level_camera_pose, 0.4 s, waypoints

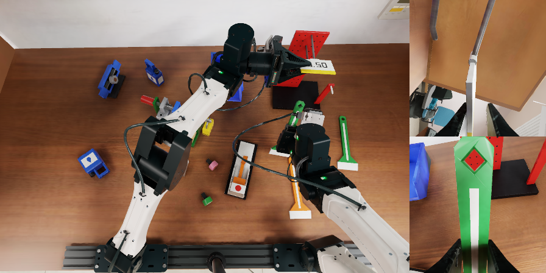R 245 657 289, 8 57 81, 98 9 -16, 22. L 243 511 393, 100 0 -8, 2 -96 29, 16. Camera 790, -1 93 37, 100 1 0
R561664322508557581598509484022 L561628348600500492502404529016

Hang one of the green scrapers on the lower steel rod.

R571656344510512599600498491008 L561628348600500492502404529015
